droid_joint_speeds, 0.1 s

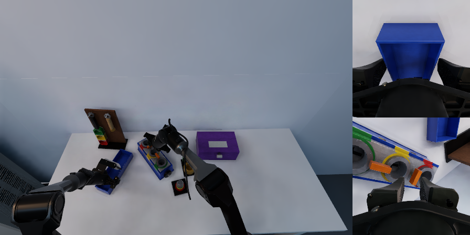R joints 35 130 -119 11 56 59, 446 51 139, 30 38 -87, 38 79 48, 23. L joints 5 100 -39 -50 17 73, 332 277 28, 39 -17 -91, 39 92 0, 97. Camera -60 -53 916, 67 -2 -74, -3 -100 0

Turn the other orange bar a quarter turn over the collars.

[-0.04, 0.25, -0.31, 0.16, 0.00, 0.89, 0.76, 0.00, 0.00, 0.00, 0.00, 0.00, 0.00, 0.02]
